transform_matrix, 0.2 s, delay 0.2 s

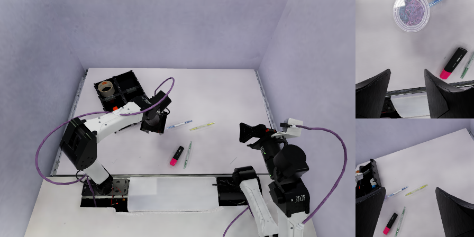R 136 -286 336, 100 4 -9, 1 -93 -38, 82. L 233 86 117, 28 -6 -96, -20 -98 0, 55. Camera -183 2 942, 51 -3 -86, -2 -100 2
right matrix: 0.099 0.007 0.995 0.136 -0.373 -0.927 0.044 -0.286 0.922 -0.376 -0.089 0.336; gripper: 0.082
left matrix: 0.939 -0.198 0.283 0.233 -0.188 -0.980 -0.061 0.086 0.289 0.004 -0.957 0.117; gripper: 0.055

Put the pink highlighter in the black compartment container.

right matrix: 0.099 0.008 0.995 0.136 -0.373 -0.927 0.044 -0.286 0.923 -0.375 -0.088 0.336
left matrix: 0.825 -0.466 0.320 0.166 -0.432 -0.885 -0.175 -0.013 0.365 0.006 -0.931 0.091
